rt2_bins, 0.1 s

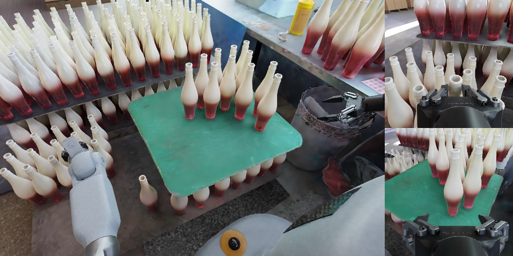R 304 -444 207, 75 32 -58, 39 -92 0, 102. L 836 356 13, 88 16 -46, 18 -98 -1, 28. Camera 107 237 705, 56 -38 -74, -56 -83 0

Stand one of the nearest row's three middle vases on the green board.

0 128 128 128 128 128 128 0 128 128 135 128 128 128 255
